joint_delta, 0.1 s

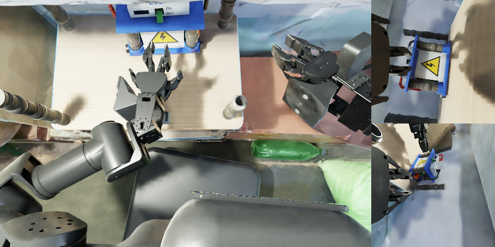R joints 5 -73 9 -139 -75 23 -14, 441 -160 214, 76 55 -34, 59 -81 0, 32. L joints -4 50 -46 -135 -134 -5 -59, 450 136 155, 99 -6 -12, 4 99 -12, 31. Camera 168 55 730, 16 1 -99, 5 -100 0

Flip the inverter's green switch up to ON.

R500500500500500500500501 L482457472530399491461501
